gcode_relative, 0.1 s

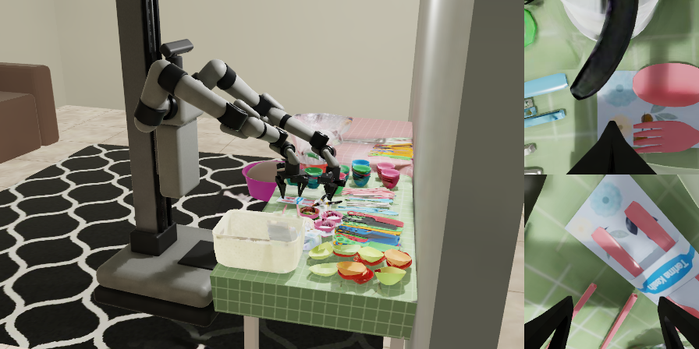R 370 169 43, -2 0 -100, 76 65 -2, 67. L 509 222 14, -1 -34 -94, -100 3 -1, 0. Camera 910 -1657 821, -32 88 -34, 94 34 0

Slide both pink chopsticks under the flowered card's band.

T1 G91 G1 X3.6 Y-6.5 Z0.3 A0.2 B-0.5 C-6.3 S68.0
T2 G91 G1 X0.4 Y-0.2 Z0.0
